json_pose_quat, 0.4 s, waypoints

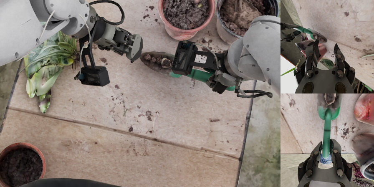R 467 -110 69, -4 23 -97, 100 -4 -5, 23. L 483 93 67, -1 -64 -77, 1 77 -64, 45. Camera 202 -6 1024, 19 5 -98, 25 -97 0
{"right": {"position": [0.467, -0.110, 0.069], "rotation": [0.100, -0.718, -0.686, -0.065], "gripper": 0.023}, "left": {"position": [0.483, 0.093, 0.067], "rotation": [0.004, -0.005, -0.940, 0.341], "gripper": 0.045}}

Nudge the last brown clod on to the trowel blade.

{"right": {"position": [0.462, -0.116, 0.134], "rotation": [0.103, -0.765, -0.629, -0.090], "gripper": 0.000}, "left": {"position": [0.468, 0.148, 0.101], "rotation": [0.003, -0.002, -0.941, 0.339]}}
